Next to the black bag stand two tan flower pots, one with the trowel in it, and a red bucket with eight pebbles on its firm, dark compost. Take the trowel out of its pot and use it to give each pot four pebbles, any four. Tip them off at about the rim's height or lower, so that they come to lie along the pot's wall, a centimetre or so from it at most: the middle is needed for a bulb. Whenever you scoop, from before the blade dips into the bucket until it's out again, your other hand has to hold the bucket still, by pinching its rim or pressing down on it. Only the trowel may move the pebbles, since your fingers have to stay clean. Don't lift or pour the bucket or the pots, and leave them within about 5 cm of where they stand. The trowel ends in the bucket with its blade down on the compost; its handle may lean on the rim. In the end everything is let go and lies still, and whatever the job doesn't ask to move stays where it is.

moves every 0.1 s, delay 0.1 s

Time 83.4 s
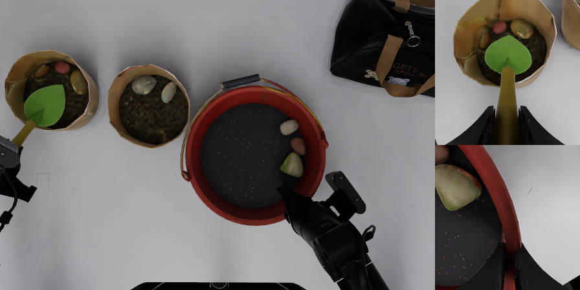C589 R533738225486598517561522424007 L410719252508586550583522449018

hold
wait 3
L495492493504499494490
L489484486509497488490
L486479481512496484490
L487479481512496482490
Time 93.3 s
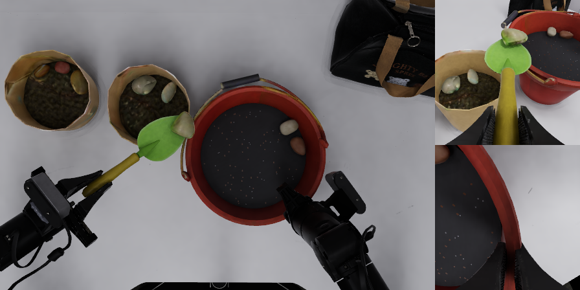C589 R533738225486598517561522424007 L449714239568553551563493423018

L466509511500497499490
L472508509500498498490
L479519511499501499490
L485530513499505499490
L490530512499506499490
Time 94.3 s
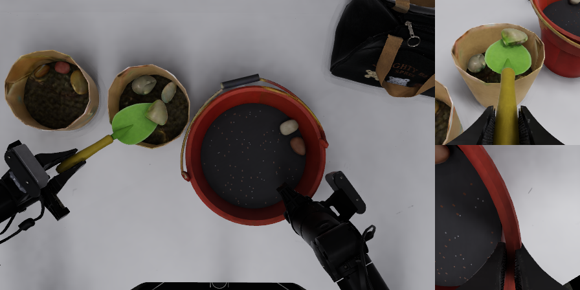C589 R533738225486598517561522424007 L439722248564563543557499418018

L526502512494508519490
L521511510498508518490
L517519509501509517490
L512526507505510516490
L510529508508511516490
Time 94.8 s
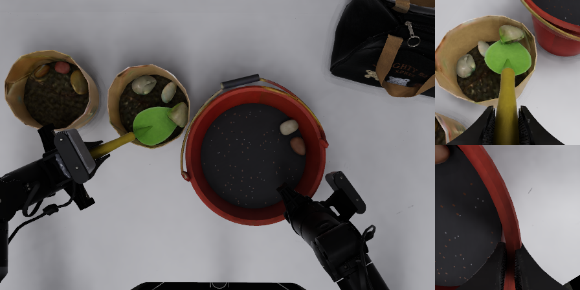C589 R533738225486598517561522424007 L448723251552579533543510410018

L506522506506508511490
L504517503502504506490
L497509504500503504490
L491504506499503506490
L487501508499504507490
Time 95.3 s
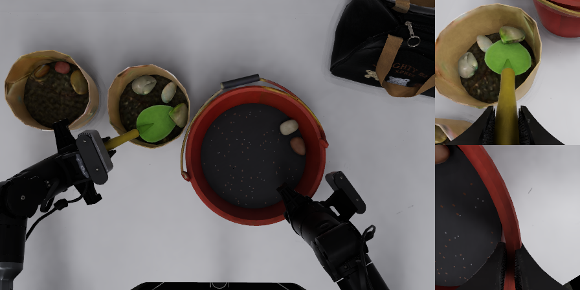C589 R533738225486598517561522424007 L449727253544583535533521408018

L485498508499504508490
L484497506499503507490
L483497505499503506490
L483495502500502501490
L484492499500501498490
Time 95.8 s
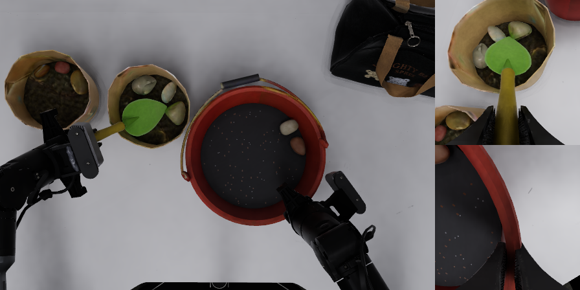C589 R533738225486598517561522424007 L443722256539586534527525407018

L490497498
L498499499
hold
L502502499
L502502499
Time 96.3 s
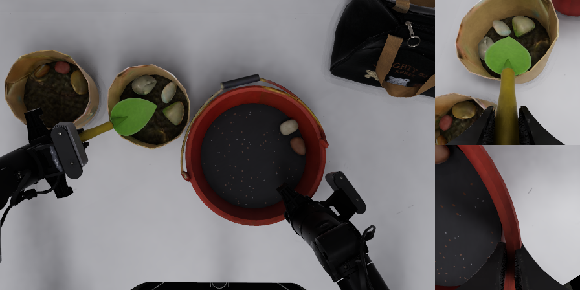C589 R533738225486598517561522424007 L439721256540585535527525407018

L502502499
L502502499
L501502499
L501503499
L500503499
L500502500
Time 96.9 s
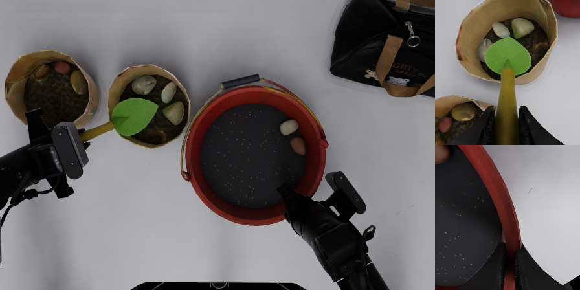C589 R533738225486598517561522424007 L440721256540585534527525407018

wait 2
L503500501498499499490
L505499502497497499490
L505506502497497499490
L504514502498498499490
L507515500
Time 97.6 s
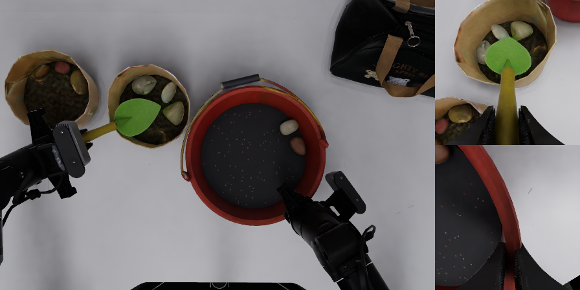C589 R533738225486598517561522424007 L441721256541585533529523407018

L512513500500499499490
L517508499502500497490
L518505498502500497490
L513501499502500498490
L509499499
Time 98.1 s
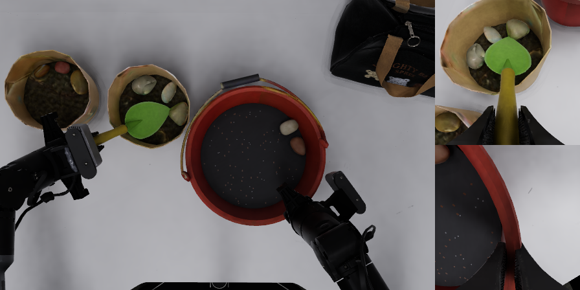C589 R533738225486598517561522424007 L445725255542584534531522407018

L496498500
L485496501501501498490
L481488496501498493490
L480480493501494489490
L486476488500490486490
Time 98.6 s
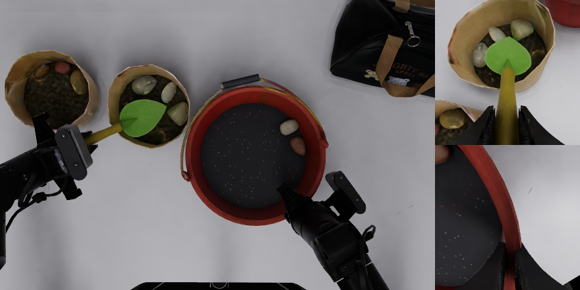C589 R533738225486598517561522424007 L441723255545581536533522408018

L490476485499488484490
L494478483499487482490
L495479483498487481490
L508478480499487482490
L519477476499487483490
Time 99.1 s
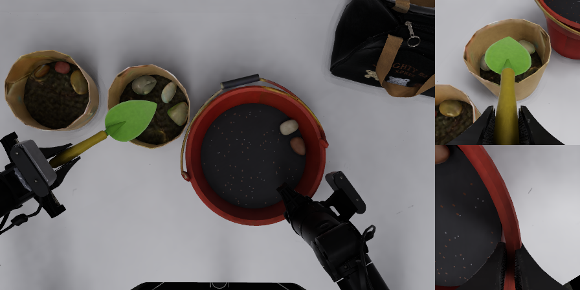C589 R533738225486598517561522424007 L437715249556570545553512416018

L531482478501490489490
L537487484502493495490
L540492487503495499490
L527495492502496500490
L526497492502496502490
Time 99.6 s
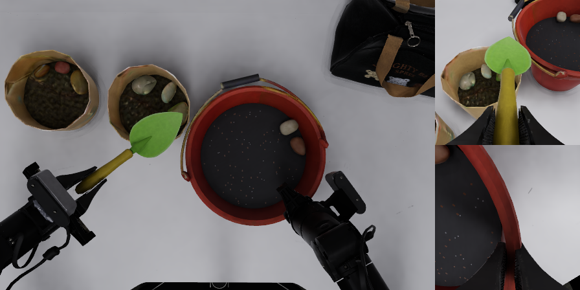C589 R533738225486598517561522424007 L450709240559563551562506421018

L530497491502497503490
L537496489503497504490
L525497493502497503490
L525497493503496503490
L529497492503497504490
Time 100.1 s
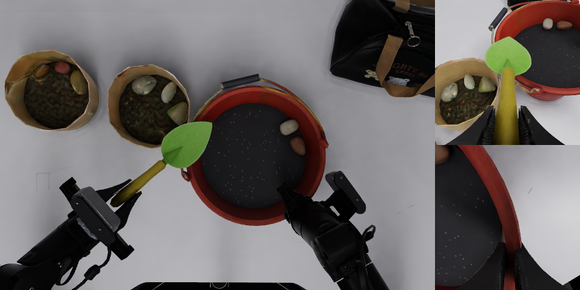C589 R533738225486598517561522424007 L464708235555564553563510423018

L536495490504497504490
L525495494503497503490
L525494495504496502490
L530493494505497503490
L538491492505497502490
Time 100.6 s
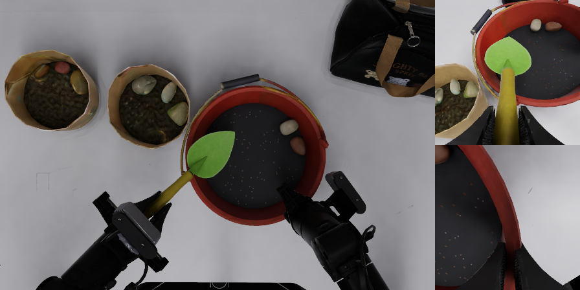C589 R533738225486598517561522424007 L476709230551567555564514424018

L527491497505497501490
L528493498505497501490
L534494496505498502490
L542494494505498503490
L529495497504498502490
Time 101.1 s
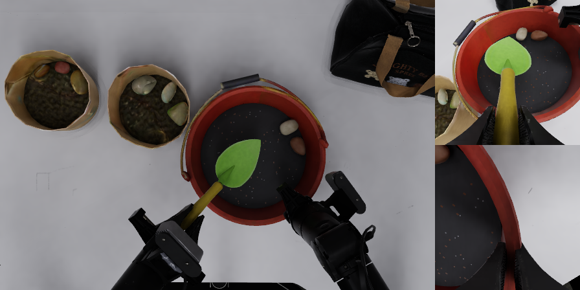C589 R533738225486598517561522424007 L490707225546567558564520426018

L527504498503498502490
L529513497502498503490
L526511497502499503490
L516517501501499502490
L509523504501499501490
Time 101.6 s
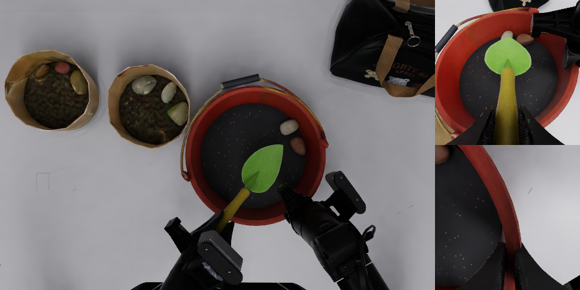C589 R533738225486598517561522424007 L500712222542568560565524428018

L508529505
L509532504
L510523503
L510515503
L514506504
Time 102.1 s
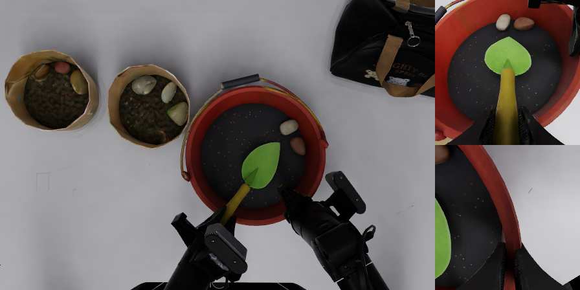C589 R533738225486598517561522424007 L501723223539569561566524429018

L517503504
L519502503
L520501503
L519501503
L518501504
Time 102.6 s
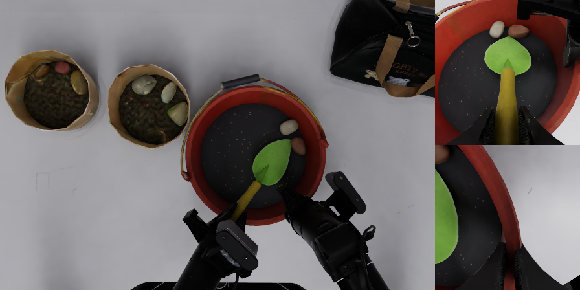C589 R533738225486598517561522424007 L507724224541568561566524429018

L518501504
L518501504
L514501503
L511501502
L507501500500500499490
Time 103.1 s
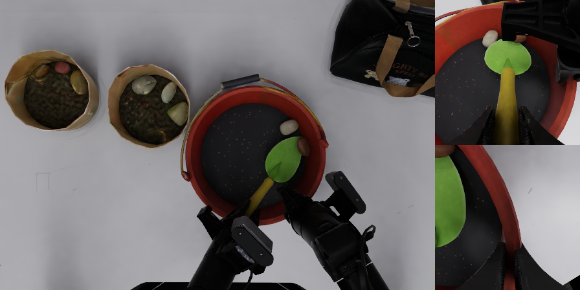C589 R533738225486598517561522424007 L512724226541568561566524429018

L505502499499499496490
L505502499498498494490
L504503499498498492490
L503502499498498491490
L502501498498498490490
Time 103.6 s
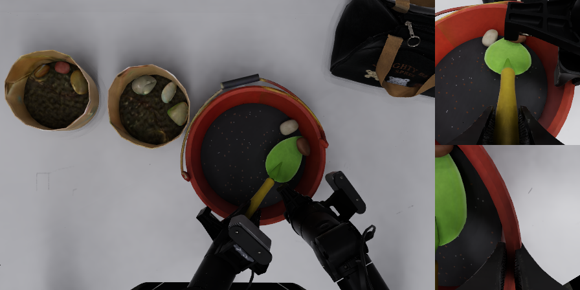C589 R533738225486598517561522424007 L512725225542568561570518431018

L502499498498498489490
L501498498498498488490
L501491498499497486490
L502485497499496483490
L502476498500497483490
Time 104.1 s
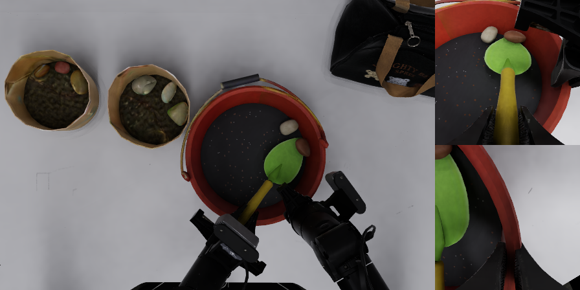C589 R533738225486598517561522424007 L511726224548564560576504435018

L502471498501498484490
L500467498503500488490
L498464497504500492490
L499473498504501495490
L501483499503501497490
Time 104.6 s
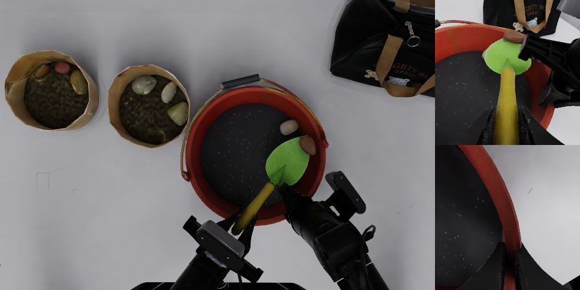C589 R533738225486598517561522424007 L510717223555555562578491439018

L503489500502501498490
L503491501
L503491501
L503491501
L502492501
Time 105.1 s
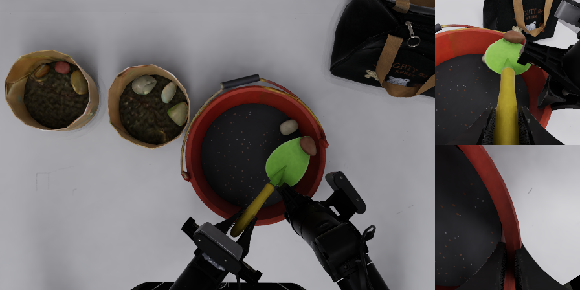C589 R533738225486598517561522424007 L510715223556555563578491439018

L502494500
L502496500
L501498500
hold
hold
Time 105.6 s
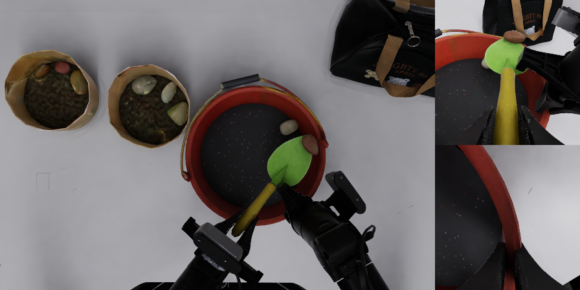C589 R533738225486598517561522424007 L510714223556553563578490438018

hold
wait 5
L486501498501494501490
L472501496501488502490
L461503496500483502490
L456505498500480503490
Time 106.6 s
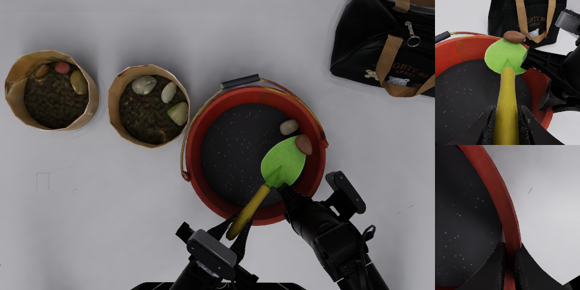C589 R533738225486598517561522424007 L506712222553552567581492442018

L455505500500479503490
L455505501500479504490
L456505503500479504490
L456505504500480504490
L456505505500479504490
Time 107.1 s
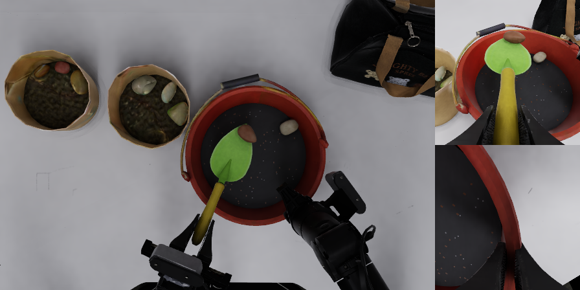C589 R533738225486598517561522424007 L490712222533552578593495464018

L456505506500479504490
L457505507500479504490
L457505508500480504490
L456505510500479504490
L455506511499479504490
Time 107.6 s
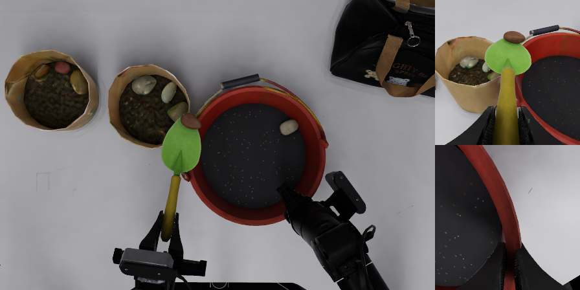C589 R533738225486598517561522424007 L476713224511553584599499488018

L454506513499479504490
L455507514499479504490
L456508514499478504490
L457509515498478504490
L458508517498479504490
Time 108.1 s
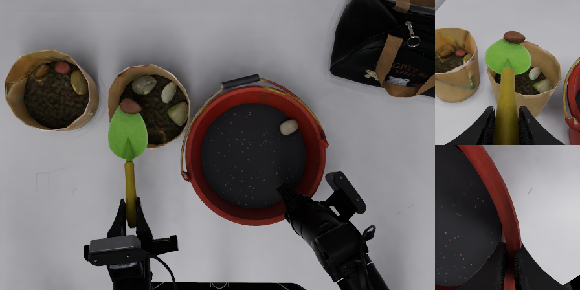C589 R533738225486598517561522424007 L460714229488553584599502513018

L457507519498479504490
L457507520498479504490
L457508520498478504490
L459513521497478503490
L461518522497478503490
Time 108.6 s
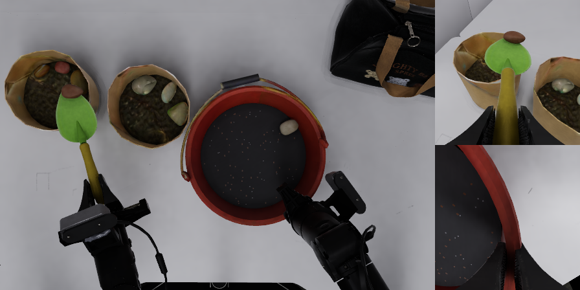C589 R533738225486598517561522424007 L444715238465553578593506537018

L470529520496480501490
L479538517496482500490
L487531510497487500490
L487521511496487494490
L484512514494486489490
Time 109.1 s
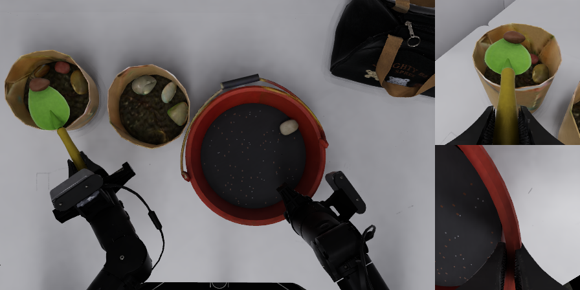C589 R533738225486598517561522424007 L436725246450556567583507555018

L482509518493484485490
L482510517491485484490
L484513514491488482490
L486514511492490481490
L488515509493491480490
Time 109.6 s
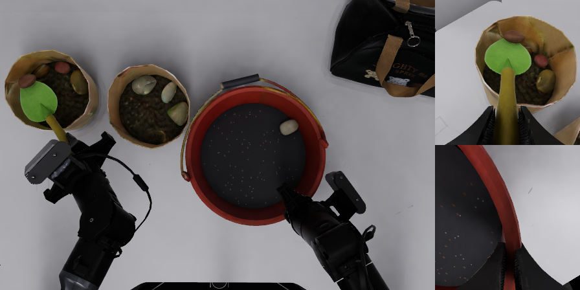C589 R533738225486598517561522424007 L430726254454571553571494570018

L490516510494491479490
L493514506495494486490
L497511502496496493490
L506506499496497495490
L514502498496496494490
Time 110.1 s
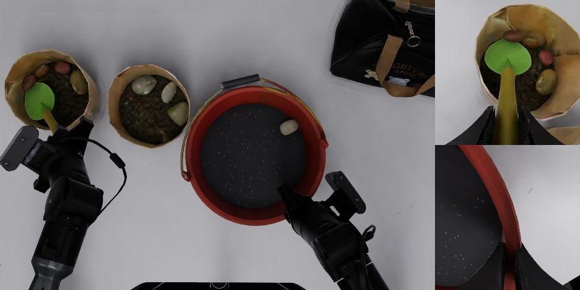C589 R533738225486598517561522424007 L427729257465582546562483577018

L517499496496495494490
L518500495496496494490
L514502494496496495490
L513498492498496499490
L513492489500497502490
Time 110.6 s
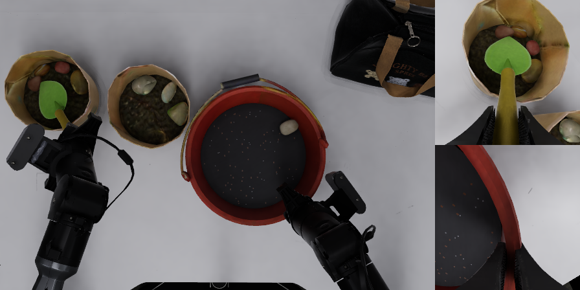C589 R533738225486598517561522424007 L433725258470584546558478578018

L509495490499497503490
L502497493499498502490
L498500496498498501490
L497501496
L497502496498498501490
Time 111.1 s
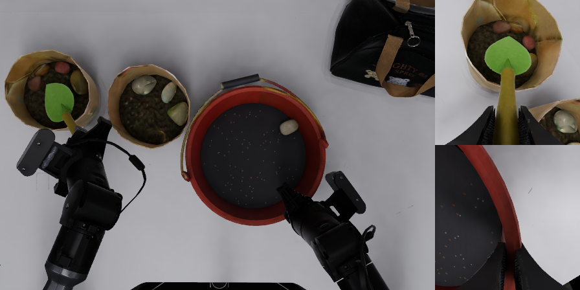C589 R533738225486598517561522424007 L436723256469583546558478578018

L497503496498498501490
L498502497
L498502498
L499502499
hold
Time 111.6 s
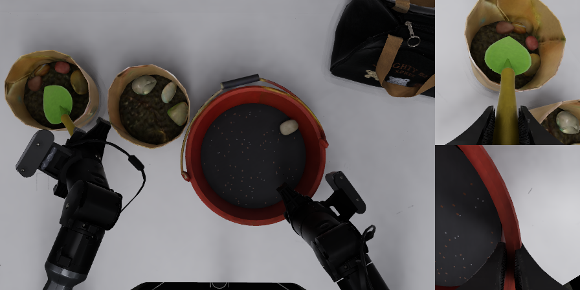C589 R533738225486598517561522424007 L436723256468583545557479579018

hold
L492504498502502496490
L485506495505505492490
L479507495507507489490
L478505497508509487490
L482503502506507490490
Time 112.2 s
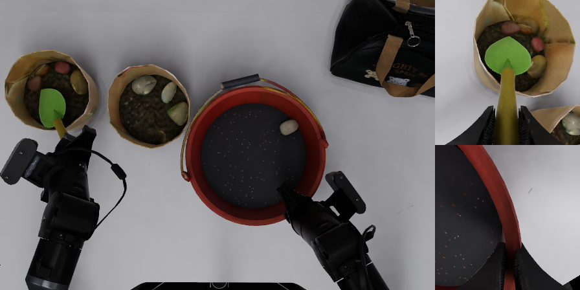C589 R533738225486598517561522424007 L430725253476584549558472577018

L485501505504504495490
L487500507503502498490
L487500507503502499490
L490500507503501499490
L493499505
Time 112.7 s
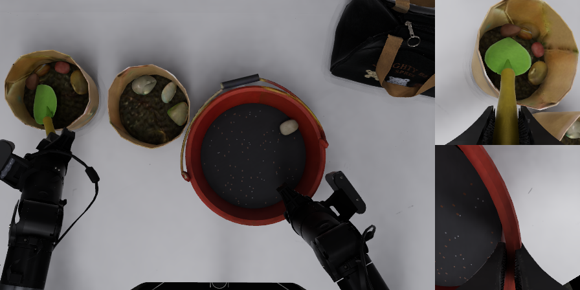C589 R533738225486598517561522424007 L424726254483583552559466573018

L502499501
L509498499
L511498498
L509497498
L508493495503501501490
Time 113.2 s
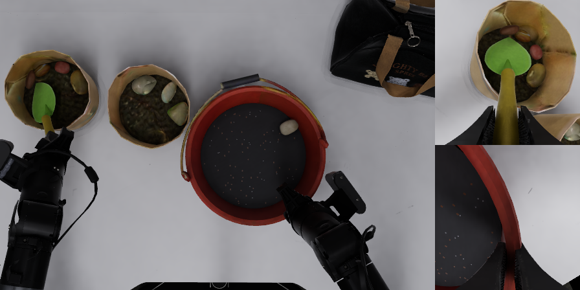C589 R533738225486598517561522424007 L424726254483583553559465573018

L509489493504501502490
L507490494504500501490
L504494497
L501498498
hold
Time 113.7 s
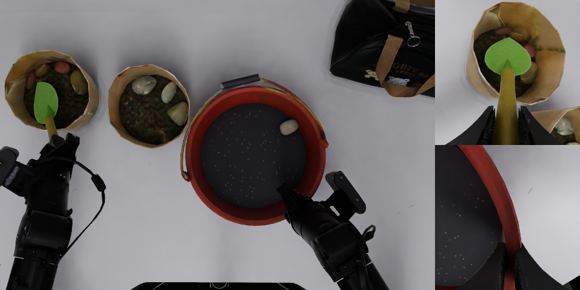C589 R533738225486598517561522424007 L427723253481580557560463571018

L502500499
L502500499
hold
hold
hold
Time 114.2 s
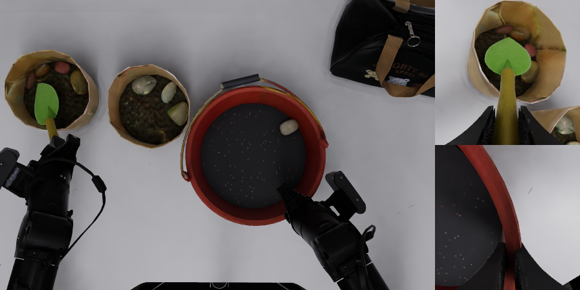C589 R533738225486598517561522424007 L427723252481580556560464572018

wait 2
L500490494501507505490
L499480488503513509490
L498473484504518513490
L498470483504519515490
L499471483504519515490
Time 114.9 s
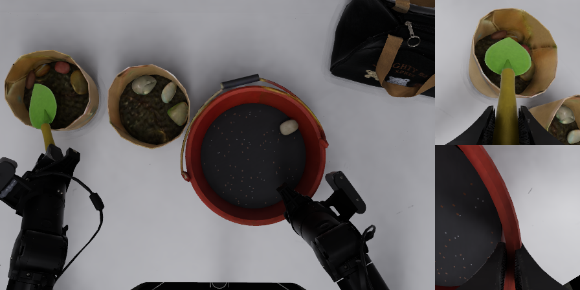C589 R533738225486598517561522424007 L426717248482577561571467562018

L500473483504519515490
L507477481504519515490
L515479481504520515490
L527487483502518512490
L535493485501516509490
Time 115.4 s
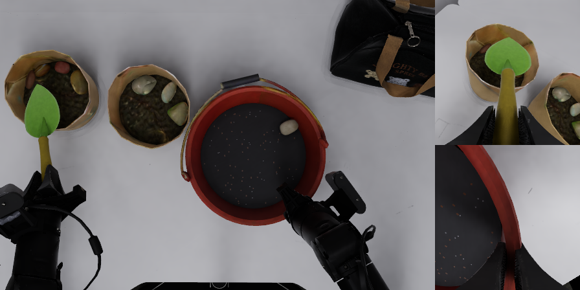C589 R533738225486598517561522424007 L430706240486569571590480537018

L528499488499511506490
L528502488499509506490
L532503488498509506490
L527502490499507504490
L528502490499508504490
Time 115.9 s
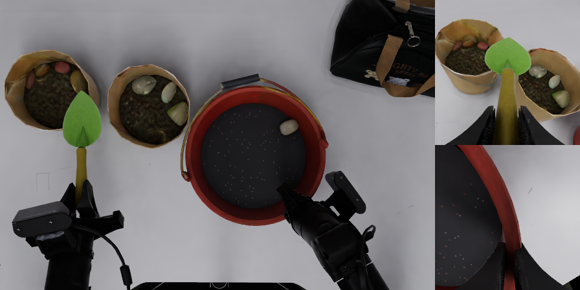C589 R533738225486598517561522424007 L444704235494568573597488519018

L532503490499509505490
L527503491499508505490
L529504492498508506490
L533504492498509506490
L528504494499507505490
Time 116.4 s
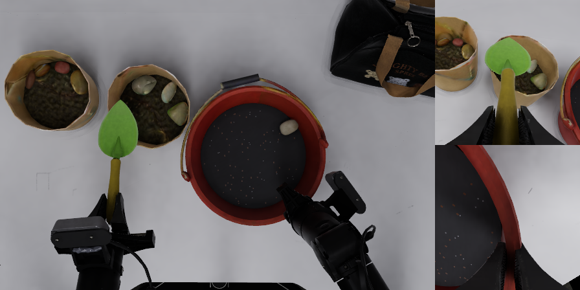C589 R533738225486598517561522424007 L457704231501568574600493505018

L530502494500507505490
L534502493500508506490
L528502495500507505490
L530502495500508505490
L534502494500509506490
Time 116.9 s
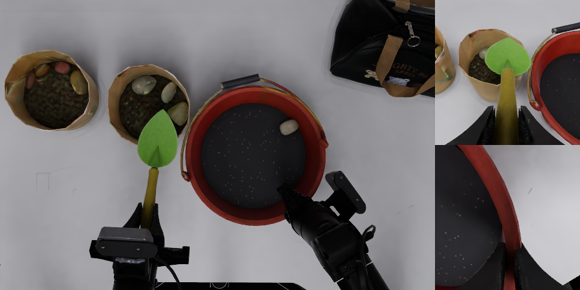C589 R533738225486598517561522424007 L470705227507567574600499491018

L529501495500507505490
L531502495500508506490
L534502495500509506490
L528502496500508506490
L531502496501509506490
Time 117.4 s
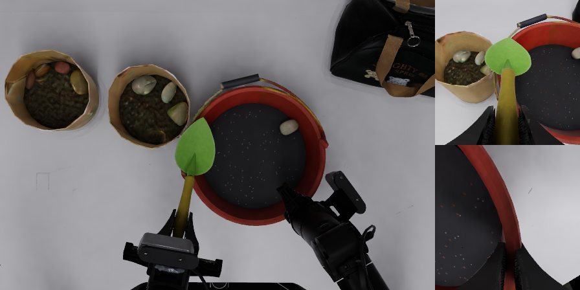C589 R533738225486598517561522424007 L484705224513567573598504478018

L535501495501510507490
L529501496501508506490
L531502496501509506490
L535503496502509506490
L528503497502508506490
